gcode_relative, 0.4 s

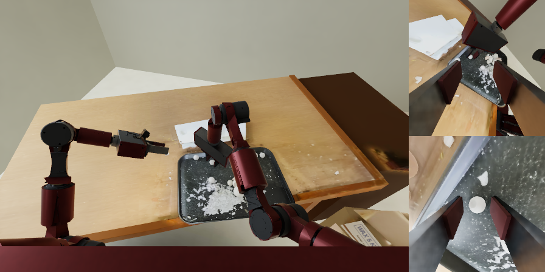R 542 -30 33, 9 1 -100, -67 -74 -7, 37. L 499 147 176, 16 -86 -48, -74 -43 51, 43. Base. Head 0 50. Camera 96 -1 718, 65 0 -76, 0 -100 0

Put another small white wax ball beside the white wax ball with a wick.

T1 G91 G1 X0.5 Y0.2 Z-5.6 A0.0 B0.0 C0.0 S35.0
T2 G91 G1 X0.0 Y0.0 Z0.0 A0.0 B0.0 C0.0 S41.3
